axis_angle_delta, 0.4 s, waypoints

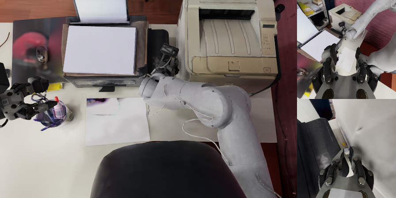R 571 -124 114, 73 -41 -55, -46 -89 5, 16. L 344 272 457, 38 -85 -36, -88 -46 16, 55. Camera 188 5 1017, 23 -1 -97, -4 -100 0

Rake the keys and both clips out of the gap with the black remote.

right position: -0.3 0.1 0.1; rotation: -0.18 -0.97 0.14 1.3; gripper: 0.0
left position: 0.0 0.0 0.0; rotation: -0.78 -0.62 -0.10 0.1; gripper: 5.6
